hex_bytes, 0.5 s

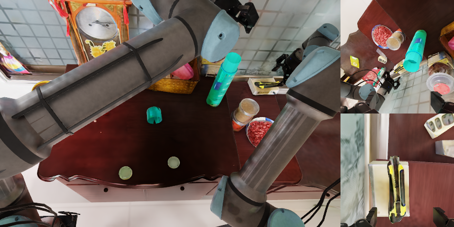R 602 818 717, -18 98 5, 10 6 -99, 88. L 216 393 531, 56 79 24, -69 30 65, 88. Camera 959, 7 86 51, 100 -8 0

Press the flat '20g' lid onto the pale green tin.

8007FC806800800800001800800800800800800003
